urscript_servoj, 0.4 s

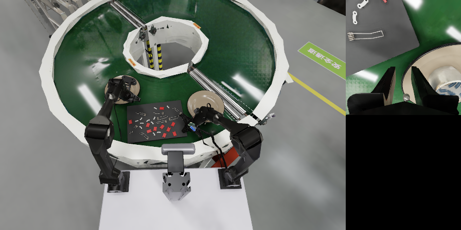R joints 29 100 -56 34 46 50, 255 -67 29, -2 44 -90, 73 62 29, 0. L joints -8 110 -95 0 66 12, 437 244 96, 24 -4 -97, 33 94 5, 22. Camera -138 11 997, 46 -2 -89, -4 -100 0
servoj([0.5014, 1.7367, -0.9759, 0.5969, 0.8044, 0.8798]) # right
rq_move(255) # right
servoj([-0.1352, 1.9266, -1.6582, -0.0057, 1.1468, 0.2158]) # left
rq_move(188) # left

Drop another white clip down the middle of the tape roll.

servoj([0.5056, 1.7617, -0.9594, 0.6044, 0.7711, 0.8683]) # right
servoj([-0.2915, 1.8346, -1.3890, 0.0042, 1.1466, 0.2364]) # left
rq_move(187) # left
